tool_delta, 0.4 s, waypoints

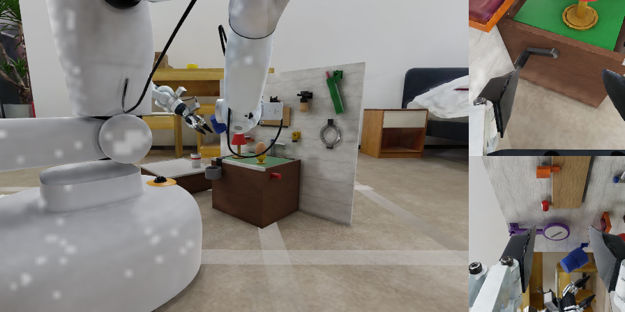R 95 6 893, 27 0 96, 0 100 0, 41. L -128 115 1228, 75 61 -26, -36 5 -93, 67. Camera 448, 0 18 98, 100 0 0

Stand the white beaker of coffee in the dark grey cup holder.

R500500500500500500501 L360421452515496483505
